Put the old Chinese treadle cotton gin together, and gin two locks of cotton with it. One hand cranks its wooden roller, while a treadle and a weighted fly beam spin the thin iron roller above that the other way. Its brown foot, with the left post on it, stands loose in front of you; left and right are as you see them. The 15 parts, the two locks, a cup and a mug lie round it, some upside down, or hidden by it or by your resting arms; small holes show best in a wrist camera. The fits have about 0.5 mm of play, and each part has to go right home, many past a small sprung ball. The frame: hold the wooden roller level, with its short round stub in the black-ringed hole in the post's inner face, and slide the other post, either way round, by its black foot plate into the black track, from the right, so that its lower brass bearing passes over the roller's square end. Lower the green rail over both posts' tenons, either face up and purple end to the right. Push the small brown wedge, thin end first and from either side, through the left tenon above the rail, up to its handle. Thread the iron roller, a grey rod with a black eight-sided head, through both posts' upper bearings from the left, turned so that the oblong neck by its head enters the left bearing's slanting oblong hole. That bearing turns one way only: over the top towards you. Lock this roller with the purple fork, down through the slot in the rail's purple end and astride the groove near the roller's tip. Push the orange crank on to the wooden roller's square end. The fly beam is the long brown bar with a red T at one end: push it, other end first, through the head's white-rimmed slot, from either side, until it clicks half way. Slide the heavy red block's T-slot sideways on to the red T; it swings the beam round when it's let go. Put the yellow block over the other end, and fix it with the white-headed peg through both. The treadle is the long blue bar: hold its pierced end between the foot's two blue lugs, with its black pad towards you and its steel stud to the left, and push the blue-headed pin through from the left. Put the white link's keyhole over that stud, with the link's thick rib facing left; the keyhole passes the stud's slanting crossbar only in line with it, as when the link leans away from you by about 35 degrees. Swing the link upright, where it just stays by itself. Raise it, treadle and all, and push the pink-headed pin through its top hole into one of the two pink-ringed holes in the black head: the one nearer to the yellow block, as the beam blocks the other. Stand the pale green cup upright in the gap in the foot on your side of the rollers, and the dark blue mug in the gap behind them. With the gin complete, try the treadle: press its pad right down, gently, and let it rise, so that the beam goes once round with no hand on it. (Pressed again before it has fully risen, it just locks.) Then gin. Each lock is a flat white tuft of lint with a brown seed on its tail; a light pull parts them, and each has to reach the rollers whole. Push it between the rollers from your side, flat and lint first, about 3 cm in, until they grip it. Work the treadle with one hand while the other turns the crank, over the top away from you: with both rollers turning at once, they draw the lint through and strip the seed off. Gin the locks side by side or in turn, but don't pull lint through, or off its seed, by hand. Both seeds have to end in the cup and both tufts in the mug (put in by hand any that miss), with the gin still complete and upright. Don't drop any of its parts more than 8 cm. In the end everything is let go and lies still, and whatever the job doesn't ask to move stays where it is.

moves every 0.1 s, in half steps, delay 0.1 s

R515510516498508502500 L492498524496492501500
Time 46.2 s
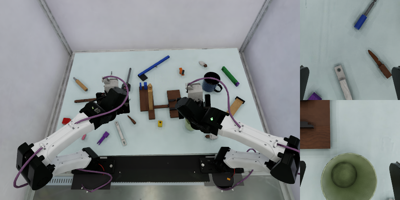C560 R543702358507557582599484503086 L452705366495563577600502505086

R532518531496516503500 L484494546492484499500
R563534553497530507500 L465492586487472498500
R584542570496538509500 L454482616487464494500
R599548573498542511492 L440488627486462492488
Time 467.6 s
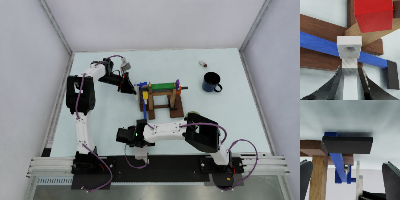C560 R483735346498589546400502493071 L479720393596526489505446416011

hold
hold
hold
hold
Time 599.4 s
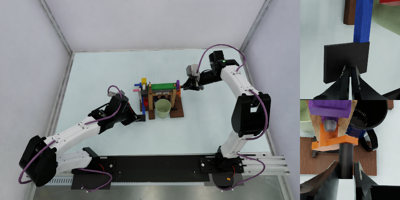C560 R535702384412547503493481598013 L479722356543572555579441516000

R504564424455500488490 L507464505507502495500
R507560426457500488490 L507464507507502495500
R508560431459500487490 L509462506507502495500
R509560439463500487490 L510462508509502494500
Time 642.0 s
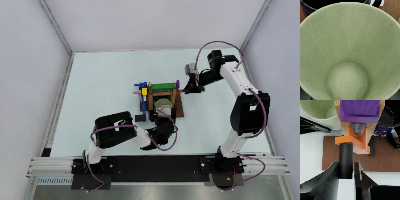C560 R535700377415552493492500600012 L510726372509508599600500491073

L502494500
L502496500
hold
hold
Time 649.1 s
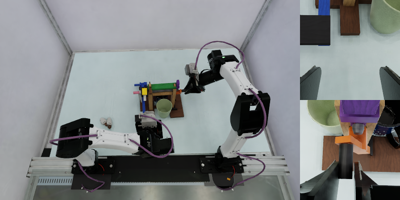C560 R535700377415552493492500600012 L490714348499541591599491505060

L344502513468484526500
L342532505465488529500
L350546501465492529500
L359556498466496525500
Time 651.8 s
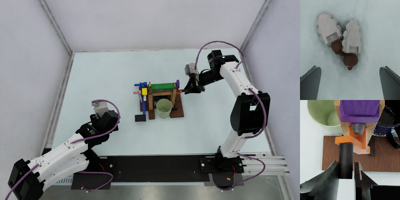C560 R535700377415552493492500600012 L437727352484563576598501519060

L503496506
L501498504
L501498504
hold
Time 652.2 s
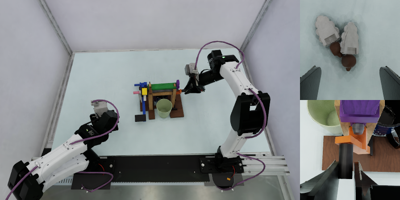C560 R535700377415552493492500600012 L437727353485562577598500519060

hold
hold
hold
hold
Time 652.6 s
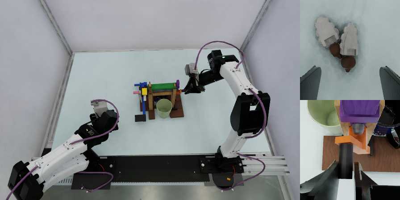C560 R535700377415552493492500600012 L437726353485562577598500519060

L499518496502504500484
L499536494502508500484
L498552490502510500480
L500552490502512500491
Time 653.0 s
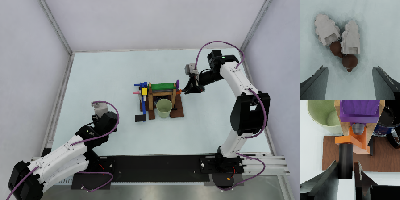C560 R535700377415552493492500600012 L436732352486563577599501517042

L506536501504508497494
L508528511506506497500
L510520519505504495500
L506522519
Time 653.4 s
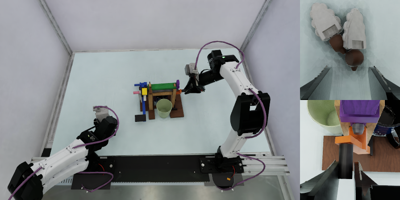C560 R535700377415552493492500600012 L436738351488563577599501514036

L513514516
L521506514504504497500
L529500513506504497500
L528496511506502497500
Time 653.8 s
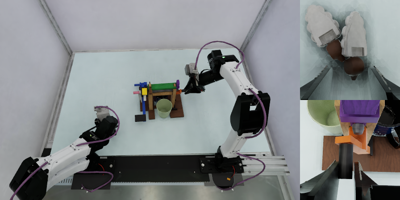C560 R535700377415552493492500600012 L437741353489563577599501513036

L528494507
L525494505
L525496503
L527496503
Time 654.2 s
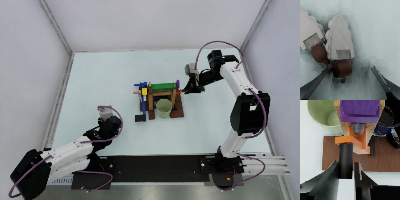C560 R535700377415552493492500600012 L441741354490562578599501512036

L519496503
L511490502
L504484499
L500478498
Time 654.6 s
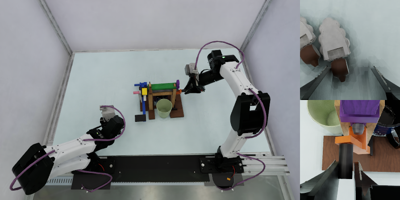C560 R535700377415552493492500600012 L442741355490561578599501512036

L495474497
L498476498
L502478500
L502486502
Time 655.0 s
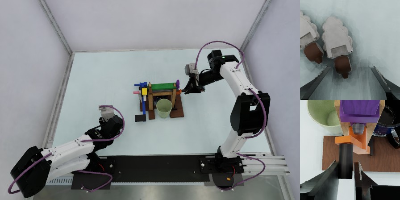C560 R535700377415552493492500600012 L442739354490561578599500512036

L502488502
L505486503
L505486503
L505488503
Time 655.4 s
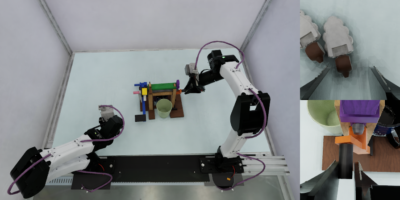C560 R535700377415552493492500600012 L442738354490562578599501512036

L502494502
hold
hold
hold
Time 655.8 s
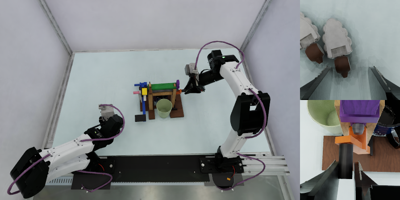C560 R535700377415552493492500600012 L442738354489562578599501512036

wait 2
L498500500500486498495
L494504501500474498495
L490504502500462498491
L480510502500456502494
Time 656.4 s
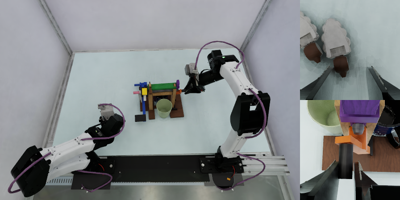C560 R535700377415552493492500600012 L443738354485564576598499520030

L476508502505460503500
L474506505507468503500
L479502506509478502500
L481504508509486504500
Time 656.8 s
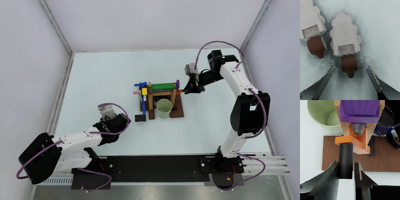C560 R535700377415552493492500600012 L441741354475565571594500533026

L485502507507492505500
L487500506507494505500
L489500504505496505500
L489500504505496505500
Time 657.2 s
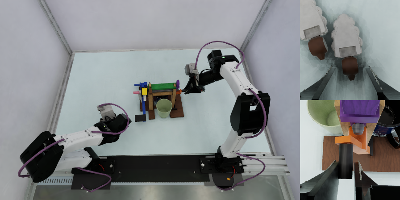C560 R535700377415552493492500600012 L440741354473565571593500536026

L487500505505496505500
L487500505505496505500
L488500502505496505500
L488500500503496506500
L489502498
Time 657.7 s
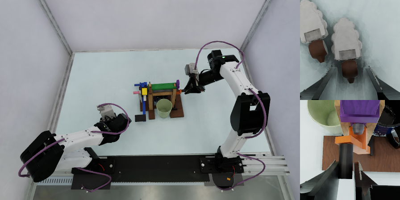C560 R535700377415552493492500600012 L440740355472563572593500536026

L493504497
L495504497
L495506495
L497504496
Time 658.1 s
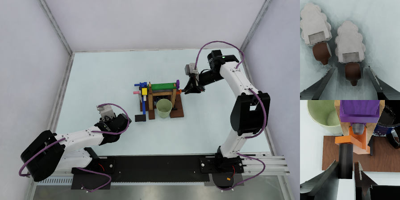C560 R535700377415552493492500600012 L439740355470562573593501538026

hold
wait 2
L504500499
L508500501
L508500501500502498474
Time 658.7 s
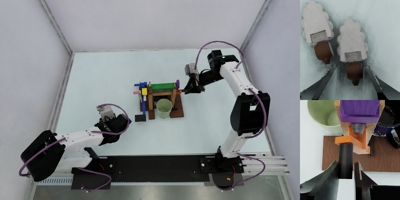C560 R535700377415552493492500600012 L439741355470562572593501538026

L506500501500502500474
L504500499498502500484
L506500499498502500487
L504500499498502500487
